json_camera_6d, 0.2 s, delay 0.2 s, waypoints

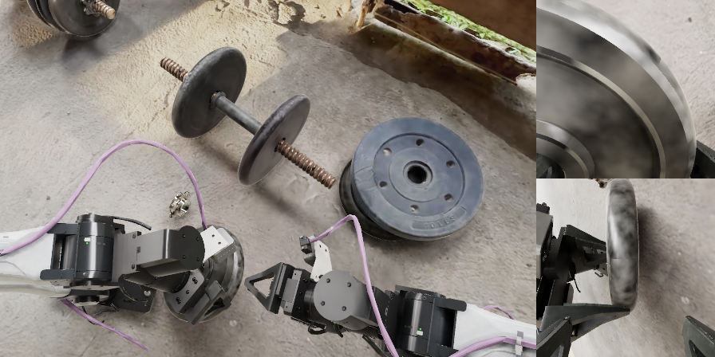R -3 176 599, -79 0 61, 55 46 70, 71. L -97 186 648, 51 44 74, 58 46 -67, 79. Camera 758, 1 -37 -93
{"right": {"position": [-0.003, 0.176, 0.599], "rotation": [0.281, -0.889, 0.362, 0.546, 0.458, 0.702], "gripper": 0.071}, "left": {"position": [-0.097, 0.186, 0.648], "rotation": [0.634, -0.773, 0.021, 0.583, 0.460, -0.669], "gripper": 0.079}}

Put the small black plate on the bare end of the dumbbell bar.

{"right": {"position": [-0.027, 0.171, 0.610], "rotation": [0.280, -0.885, 0.372, 0.476, 0.465, 0.747], "gripper": 0.069}, "left": {"position": [-0.075, 0.188, 0.627], "rotation": [0.630, -0.777, -0.019, 0.506, 0.429, -0.748], "gripper": 0.039}}
